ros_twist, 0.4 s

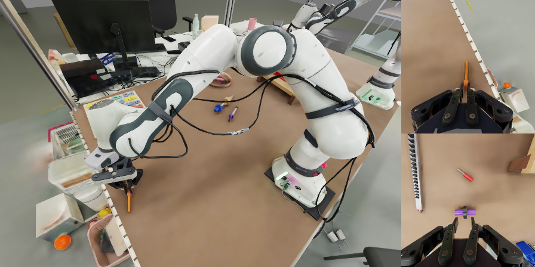R 680 -338 100, 23 0 -97, 4 100 1, 38. L 345 1114 20, -31 17 -94, 39 92 4, 12. Camera 4 1086 669, 47 -45 -76, -62 -78 7

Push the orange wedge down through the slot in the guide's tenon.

right_twist: {linear: {x: 0.000, y: 0.001, z: 0.000}, angular: {x: 0.00, y: 0.00, z: 0.00}}
right_gripper: {position: 0.038}
left_twist: {linear: {x: 0.000, y: -0.001, z: -0.001}, angular: {x: 0.00, y: 0.00, z: -0.01}}
left_gripper: {position: 0.000}
